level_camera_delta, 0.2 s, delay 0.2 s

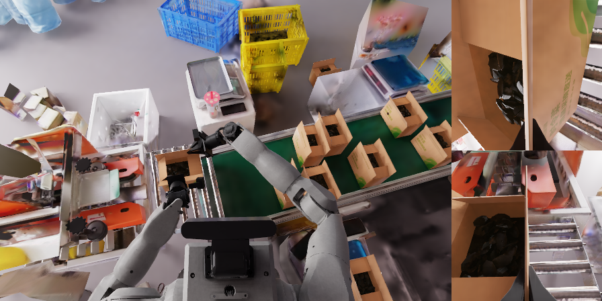R -162 1100 577, -88 43 -20, -20 5 98, 3. L -208 1117 453, -18 74 65, 15 67 -72, 3. Camera 1418, -1 88 47, 100 1 0

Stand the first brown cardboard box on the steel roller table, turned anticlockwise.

R500500500500499500533 L500500500500500500533
